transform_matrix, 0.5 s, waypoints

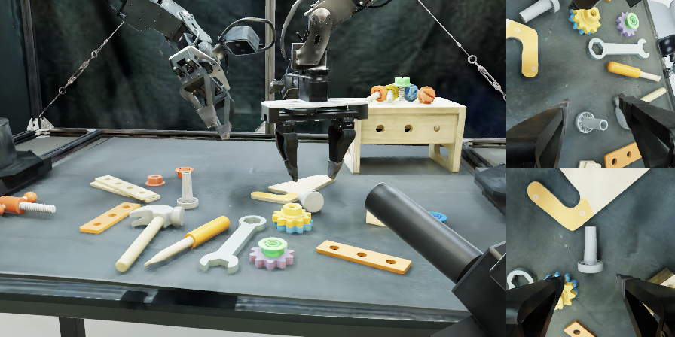R -45 -112 62, 0 1 -100, 38 -92 -1, 52. L -3 38 117, -59 -44 -68, -81 26 53, 42. Camera -755 -118 270, 95 13 -27, 13 -99 0
right matrix: 0.925 0.380 0.005 -0.045 0.380 -0.925 0.010 -0.112 0.008 -0.007 -1.000 0.062; gripper: 0.052
left matrix: 0.059 -0.805 -0.590 -0.003 -0.860 0.258 -0.440 0.038 0.507 0.533 -0.677 0.117; gripper: 0.042

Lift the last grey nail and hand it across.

right matrix: 0.926 0.377 0.005 -0.045 0.377 -0.926 0.005 -0.113 0.007 -0.003 -1.000 0.032
left matrix: 0.124 -0.751 -0.649 0.010 -0.836 0.273 -0.475 0.018 0.534 0.602 -0.594 0.127
